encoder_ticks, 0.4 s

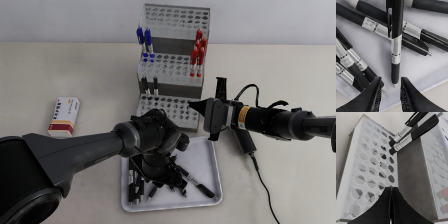R joints 14 121 -56 -63 -44 -15, 418 -39 99, 44 79 -42, 77 -9 63, 0. L joints -47 114 -70 -4 60 -13, 217 60 58, -12 9 -99, -53 -85 -1, 21. Camera 12 5 718, 52 4 -85, 4 -100 -2
2210,3425,1411,1328,1543,1879,0,1514,3347,1252,2007,2732,1896,21

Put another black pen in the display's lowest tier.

2210,3425,1411,1328,1543,1879,0,1510,3331,1230,2006,2744,1878,21
